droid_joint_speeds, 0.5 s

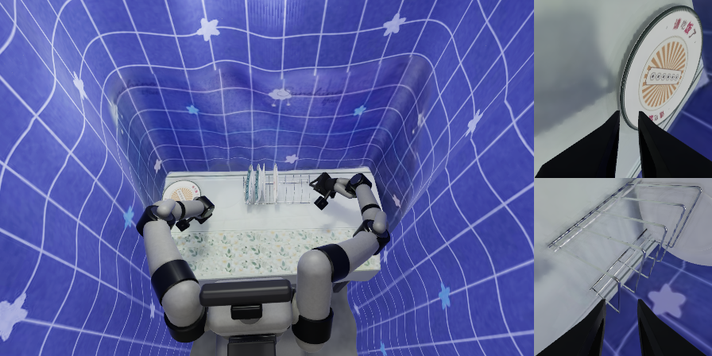R joints -43 46 -45 -57 -65 -52 4, 522 -271 122, 41 58 -70, 32 63 71, 27. L joints -72 21 -113 -67 -95 -34 -34, 483 252 48, 50 41 -76, 55 52 65, 16. Camera -124 -36 1270, 52 -3 -85, -6 -100 0

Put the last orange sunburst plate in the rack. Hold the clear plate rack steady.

[0.10, -0.04, 0.19, -0.03, -0.08, -0.04, -0.08, 0.69, 0.02, -0.01, -0.01, 0.03, -0.05, 0.02, 0.04, 0.82]
